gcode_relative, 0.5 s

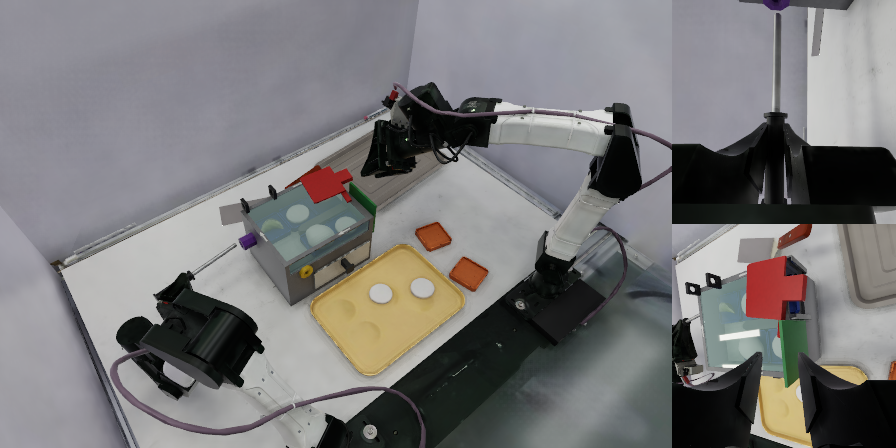R 369 -83 247, 73 27 -63, -11 -86 -50, 38. L 453 353 107, 61 -79 -4, -8 0 -100, 18. Camera -154 415 903, 52 -39 -76, -61 -80 0

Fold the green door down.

T1 G91 G1 X-11.9 Y26.4 Z4.8 A-16.8 B7.1 C5.3 S33.0
T2 G91 G1 X0.0 Y0.0 Z0.0 A0.0 B0.0 C0.0 S0.2
